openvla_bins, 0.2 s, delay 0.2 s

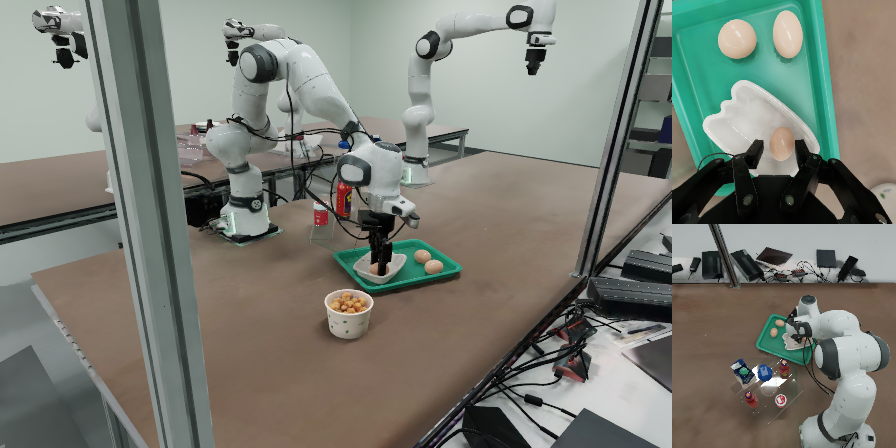R 123 130 1290, -3 93 37, 21 37 -91, 51. Camera 614, 1 -93 -36

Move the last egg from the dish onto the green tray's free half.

128 128 128 128 128 128 204
